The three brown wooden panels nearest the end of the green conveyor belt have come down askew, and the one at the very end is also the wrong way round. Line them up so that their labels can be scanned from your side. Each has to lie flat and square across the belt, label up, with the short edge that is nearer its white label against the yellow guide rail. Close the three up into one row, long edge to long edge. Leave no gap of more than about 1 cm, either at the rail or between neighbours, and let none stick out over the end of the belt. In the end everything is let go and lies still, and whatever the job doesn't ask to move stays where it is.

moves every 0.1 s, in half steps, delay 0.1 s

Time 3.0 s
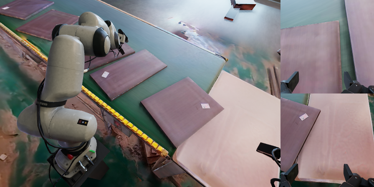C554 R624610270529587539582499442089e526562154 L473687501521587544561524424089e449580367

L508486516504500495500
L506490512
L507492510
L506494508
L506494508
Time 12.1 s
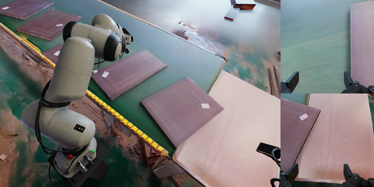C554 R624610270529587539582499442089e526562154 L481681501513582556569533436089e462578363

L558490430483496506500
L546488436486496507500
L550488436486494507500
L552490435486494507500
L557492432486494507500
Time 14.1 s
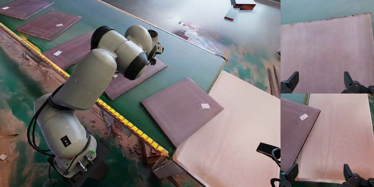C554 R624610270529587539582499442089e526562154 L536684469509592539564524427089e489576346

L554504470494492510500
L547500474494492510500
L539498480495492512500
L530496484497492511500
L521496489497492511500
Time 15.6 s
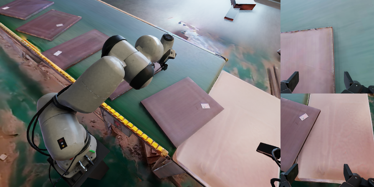C554 R624610270529587539582499442089e526562154 L558687459507594532563521425089e497582343

L481490503500492509500
L481488503500492509500
L481488503502492508500
L479488504502492508500
L479490504502492508500
L479490504502492508500
L481490503502492508500
L481490503502492508500
L481488503502492508500
L481488503502492508500
L481488503502492508500
L481488503502492508500
L481488503502492508500
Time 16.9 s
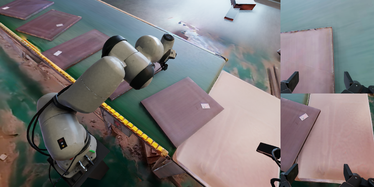C554 R624610270529587539582499442089e526562154 L558687459507594532563521425089e497583343

L485490501501492506500
L491492500500494504500
L495496498
L496498497
L496498497
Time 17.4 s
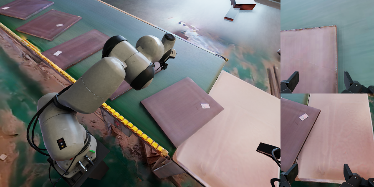C554 R624610270529587539582499442089e526562154 L556686460503594533564524427089e497583342

hold
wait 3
L497520499
L496542500
L495562503
L494574505
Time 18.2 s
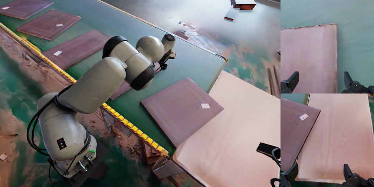C554 R624610270529587539582499442089e526562154 L555688459502595532565524427089e497583343

L489558519
L488538533504500495500
L479516542504498494500
L474502545504498494500
L464498543503496492500
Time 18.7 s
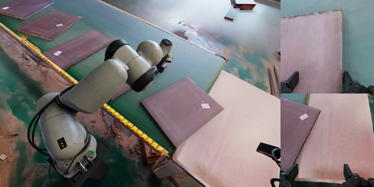C554 R624610270529587539582499442089e526562154 L551696461499595532565525428089e498588345

L451496541504496494500
L430496538504494494500
L413496536504494494500
L399496527502492495500
L389496516500492496500
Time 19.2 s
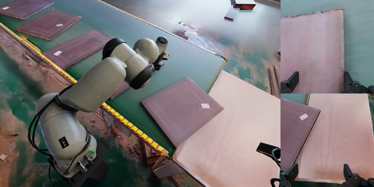C554 R624610270529587539582499442089e526562154 L543696467498594533569525432089e495587347

L386494505500494496500
L384494497498496496500
L384494488499498498500
L384494483499498498500
L383494479
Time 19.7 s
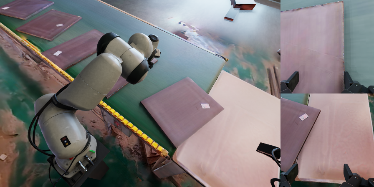C554 R624610270529587539582499442089e526562154 L527696470496594534573525437089e491583349

L385494478498498496500
L384494476
L382494475498500496500
L383494474
L383496474500500496500
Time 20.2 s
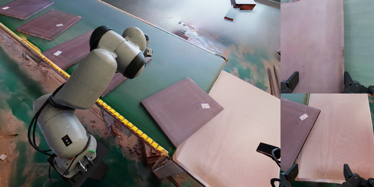C554 R624610270529587539582499442089e526562154 L510696469495594533575525439089e486577349

L386496475
L388496474
L389498476501502497500
L392498479
L399498482500500496500
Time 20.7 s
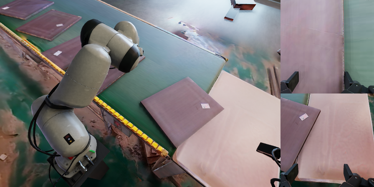C554 R624610270529587539582499442089e526562154 L492697468494594533577525441089e480572350

L405496486500498496500
L405496495
L404496502
L409498511
L500500500500500500500
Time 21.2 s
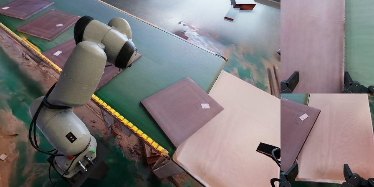C554 R624610270529587539582499442089e526562154 L481697468493595532579524444089e476570352

L500500500
L510500497
L508500498
hold
hold
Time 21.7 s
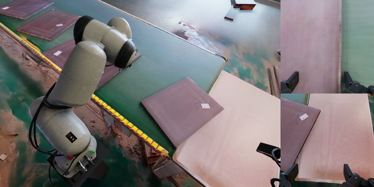C554 R624610270529587539582499442089e526562154 L482697468494595532579524444089e476570352

hold
hold
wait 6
L488500506502502499500
L475500513504504498500
L463502519504504498500
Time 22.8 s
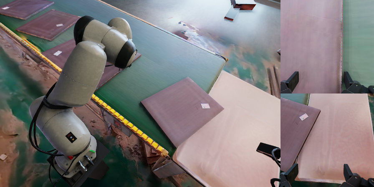C554 R624610270529587539582499442089e526562154 L481697468493595532579524444089e476570352

L454502528505506497500
L448500535505508497500
L438500541504506498500
L431498545504506498500
L430498543504506498500
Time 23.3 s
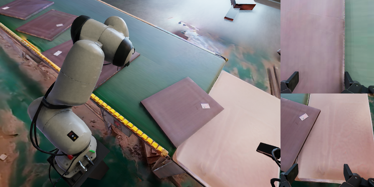C554 R624610270529587539582499442089e526562154 L476697471494595532579524444089e473570354

L445498533504506498500
L461496525504506498500
R511512526500502500460 L493490508
R521524550501502502460 L517482498
R523526553499502503460 L521482496
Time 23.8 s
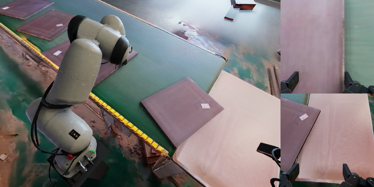C554 R624610271529587539582499442081e527561154 L472697473495595532579523443089e470571355

R528536571498504505460 L528462479
R531538583498506505460 L530446462
R536536596501506506460 L528432445
R533528586501506506460 L519436441
R535530590499506507464 L520448420496502497460
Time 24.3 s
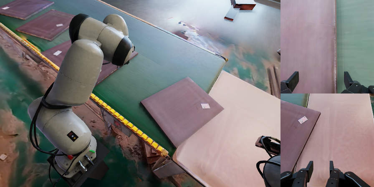C554 R629617281529587539581499441032e534551163 L477691472495594534578525442089e473568352

R539530593499506507474 L522462403494504496460
R540532599501506506483 L527472390492504497460
R534528588500506504493 L523478400492504497460
R535532590500506504500 L527478399492504497460
R537532594501508506500 L528478396494506496460
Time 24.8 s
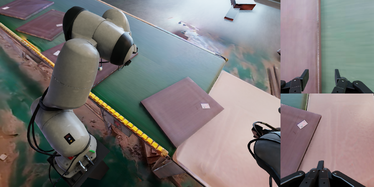C554 R635623294528588538580501440001e545540177 L483687459496595532577523440051e474560343

R540534601501508506500 L531478390494506496460
R534530588501506506500 L527478403494504496463
R536534592501506506500 L528476402495506496473
R537536594503506505500 L528476400495506496483
R538538600503508505500 L530476392495506496493
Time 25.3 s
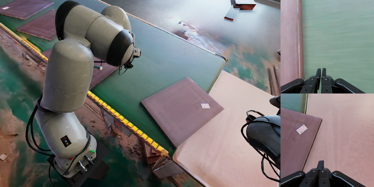C554 R640629306527589537578503438001e556535192 L489686445496596528575521437004e474554335

R533532586502506504500 L526478406495506496500
R534534588502506504500 L529478404495506494500
R535536590503506505500 L528478402495506494500
R536538596503508505500 L532480396495506494500
R530532586503508505500 L527480408495506496500
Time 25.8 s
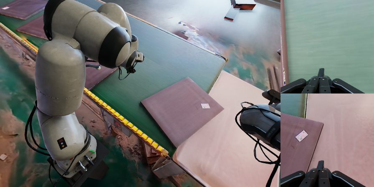C554 R645636319526590536577504436001e565534207 L494684430498597524574518435000e472548328

R531536587502508504500 L530480406495506494500
R532538589503508505500 L531482403495506494500
R535542594505508504500 L534482395495506494500
R531536583505506504500 L528482409495506494500
R533540586504506503500 L530484406495506494500
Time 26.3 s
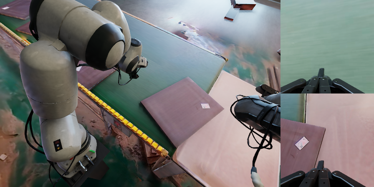C554 R650643331525590536575506434001e572536221 L501684416499598521572516432000e469544321

R533544591505508504500 L529484404495506494500
R534546597505508504500 L532486396493506495500
R531540587505508504500 L529486408495506494500
R532544589503508505500 L531486408494506492500
R533548591503508505500 L530486406494506492500
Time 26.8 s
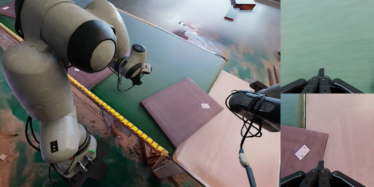C554 R655651343524591535573507432001e579541234 L507684401500598518570513430000e465541316

R534552597503508505500 L535488397492506493500
R528546585502506504500 L530488410493506495500
R529550586503508505500 L535490406493506495500
R529552586503508505500 L537490405495508494500
R530554593503508505500 L539492397492508493500
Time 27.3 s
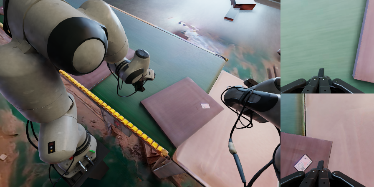C554 R659659355523591535571509430001e586549246 L512685388501599514569510428000e461539312

R526546581503508505500 L534492408494506492500
R525550584501508506500 L534492408494506492500
R525554584501508506500 L535492406494506492500
R528558589501508506500 L538494399492508493500
R524550578501508506500 L534492413495506494500
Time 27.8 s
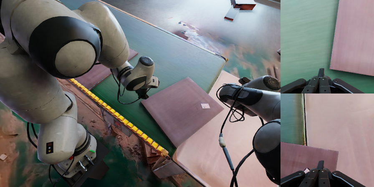C554 R664669367523591535569511428001e591559256 L518686373502599511566507426000e460538309

R525552579501508506500 L535492410495506494500
R525550579499508507500 L536492412494504492500
R522548578499508507500 L534492413494506492500
R522544574501506506500 L530492419494504492500
R517536563501506506500 L524492434494504492500
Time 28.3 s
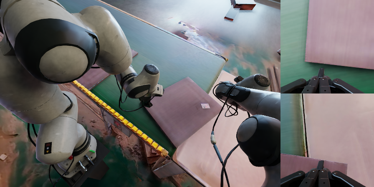C554 R668678378522591534567512426001e595572265 L524688359502600508564504423000e459537307

R514530554501506506500 L521490444495502494500
R512522545501506506500 L516488453496502493500
R510516542500504504500 L515488459496500493500
R508514537500504504500 L514488461496500493500
R506512533500504504500 L513488464496500493500
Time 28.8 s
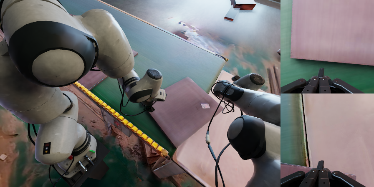C554 R670683385521591534566513426001e597581270 L527688352503600506563503422000e460537306

R506512529500504504500 L513488464496502493500
R506512529500504504500 L513488464496502493500
R504512525500504504500 L511488465496502493500
R502508521500504504500 L510488470496500493500
R499506516500504504500 L508486476496500493500
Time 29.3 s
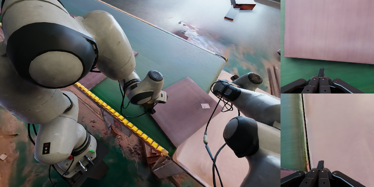C554 R671685388521592534565513425001e598586271 L528689349503600505562502422000e460537305

R498502514 L505486479496500493500
R498500510 L506486481496500493500
R497498508 L506486481497502495500
R497498508 L506486481499502494500
R497500508 L504486482499502494500
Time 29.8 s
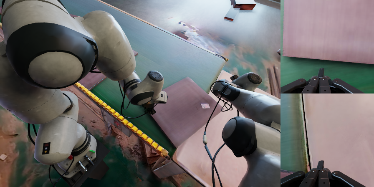C554 R672686389521591535565513425001e599588272 L529689349503600505563502422000e460537305

R496500506 L504486482499502494500
R496500506 L504486482499502494500
R496500506 L504486482499502494500
R496500506 L505486484499502494500
R496500506 L504486487499502494500
R496500506 L503490492
R498500505 L500494496
R498502505 L501496497
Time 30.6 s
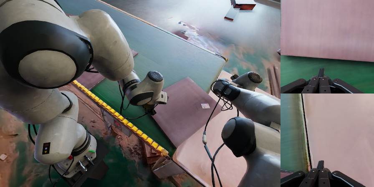C554 R671686390520592534564514424001e599588272 L529687347505600504562501422000e458536304

R499502503
hold
hold
hold
hold
hold
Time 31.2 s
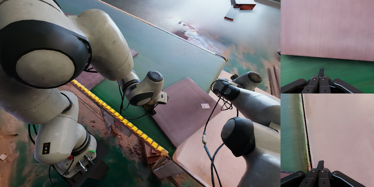C554 R671686390520592534564514424001e599589272 L529687346505600504562500422000e458536304

hold
hold
hold
hold
hold
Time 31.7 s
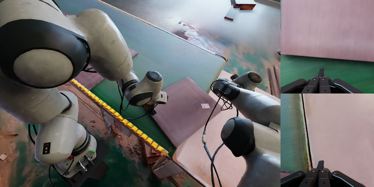C554 R671686390520592534564514424001e599589272 L529687346506600504563499422000e457536304

hold
R499522498 L499522503
R499544498 L500544504
R499560498 L498564505
R500568500 L498580510
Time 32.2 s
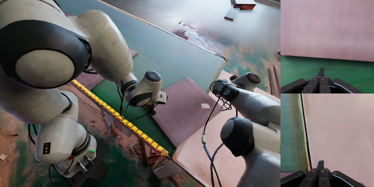C554 R671689389519592533564514424001e599590273 L529688346508600503562498422000e459537304

R493548499502500499500 L508568516
R485526497500500500500 L521550523
R481506485496498502500 L526530538
R480496474492498502500 L528516551501498502500
R483496453487496505500 L516510566
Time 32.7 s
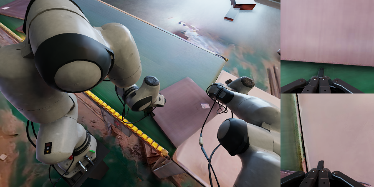C554 R669697388518594531564513424001e599594274 L530696348507600504562498422000e468540306

R484494434483494506500 L502510573499496503500
R484494412475492508500 L490512582498494505500
R482496395471490510500 L490510595500492504500
R475498380468486512500 L495510608500490504500
R467498371467484515500 L499508617502490504500
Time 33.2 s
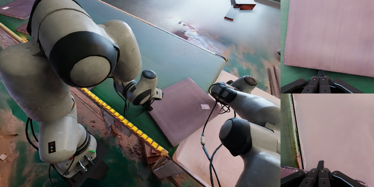C554 R669697382514596524564510423001e599591273 L526697359507600504565498424000e469541310

R467498382471484513500 L506508605501492502500
R456498379472484512500 L513508608501492502500
R449498378474484511500 L517508608501492502500
R443496381477484512500 L521508606502494504500
R433496375480482510500 L526508612502492504500
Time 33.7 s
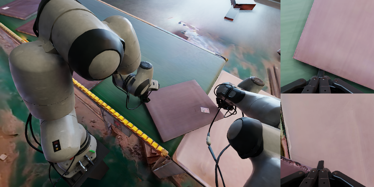C554 R668696368508599513567504426001e600584269 L522697375507600504570498428000e471543316

R425494372486482507500 L530510615502492504500
R423492376489482505500 L533510609501492502500
R413492378493482504500 L539510611499492503500
R404492378495482503500 L546510611499492503500
R403492386495482503500 L549510603499494503500
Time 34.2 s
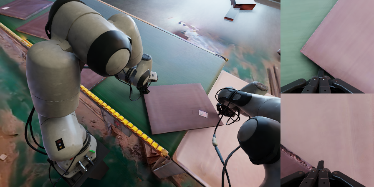C554 R663697354506600507570501429001e598573264 L522697392506600505574499433000e475547322

R392492387496480502500 L557512601499494503500
R387492389497480504500 L564512598499494503500
R387492398499480503500 L564514589499494503500
R378492403499480503500 L571514585498492501500
R372490408499480503500 L573516582496492502500
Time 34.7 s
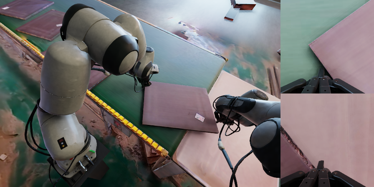C554 R654697339505600506574500433000e594562257 L525696409506600507577500436000e479553329

R374490416501480502500 L573516573496492502500
R369490421501480502500 L578518568495490503500
R365490425502480499500 L581522562495490503500
R370488432502482499500 L579526554495488503500
R365488434502482499500 L582532550493488504500
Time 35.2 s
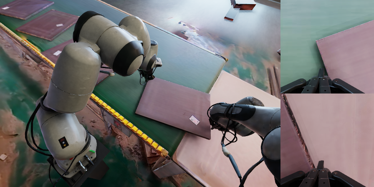C554 R640697327504600505578500437000e589554251 L533694424507599508579499439000e483559334

R364486437504482500500 L583536547493488504500
R371486442504482500500 L579540540494488505500
R371486442506484499500 L573542546494488505500
R500500500500500500500 L500500500500500500500
R500500500500500500500 L500500500
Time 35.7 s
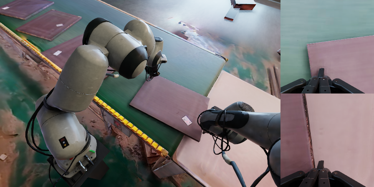C554 R624697320502600505582501443001e583548246 L542692431509599508581498442000e487564337

R516500505 L495502494
R505504497 L495504491
R497506490 L495506489
R497504490 L495508489
R497502490 L495508489
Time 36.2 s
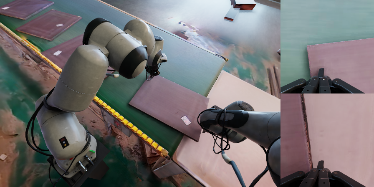C554 R625697322503600505582501443001e583549246 L542692432509599509581498442000e487565338

R497500490 L495508489
R497500490 L496506488
R498502487503486510500 L479504490489488497500
R500504487507472519500 L463500494480474492500
R503506485511458526500 L447496498471464488500
R508504485515452528500 L437492496466458486500
R509502486517448529500 L442488496463456485500
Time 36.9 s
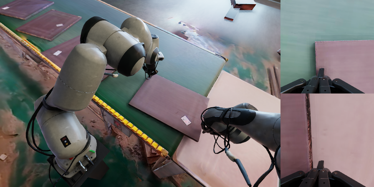C554 R625697321493599508587510451001e587549245 L537692432513599503587490452000e484564340

R506500490517448529500 L447486493463456485500
R502498495514460522500 L464502491469464489500
R497498499509472513500 L478518493473470491500
R493498499505482506500 L497536490482480496500
R488498499504488503500 L506550490487488500500
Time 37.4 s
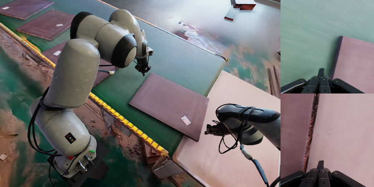C554 R627697320477596512593526472001e595551242 L526691433524597490593474475000e477563345

R480496501503492501500 L520548487490492503500
R474494502503492501500 L530542484493494504500
R464494500504492500500 L541532492494492505500
R455492496504492498500 L548524502494490505500
R445492481505492497500 L553522520493486508500
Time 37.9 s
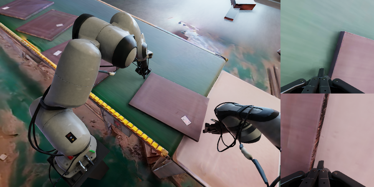C554 R624697323475596513593528475001e595551242 L529695430525596487594472478000e478565346

R440492466506492495500 L556522530489484510500
R424492453509490491500 L562524538486480512500
R409490446511488490500 L571524542485478514500
R392490439512488489500 L584526545488474511500
R384488436511486487500 L594528544490472507500
